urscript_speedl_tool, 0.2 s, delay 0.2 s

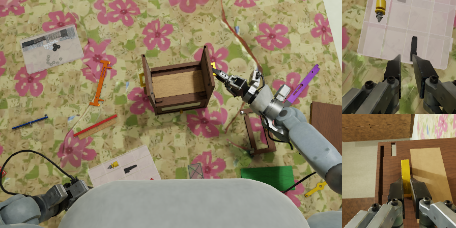R 139 980 405, -81 -1 59, -1 100 0, 10. L -266 1116 28, 40 89 23, 57 -4 -82, 15. Camera 1200, 0 97 26, 100 0 0

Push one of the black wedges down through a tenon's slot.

speedl(in_tool([0.000, 0.000, 0.000, 0.00, 0.00, 0.00]), a=5) # right
rq_move(255) # right
speedl(in_tool([-0.027, 0.024, 0.028, -0.05, -0.14, 0.19]), a=5) # left
rq_move(219) # left
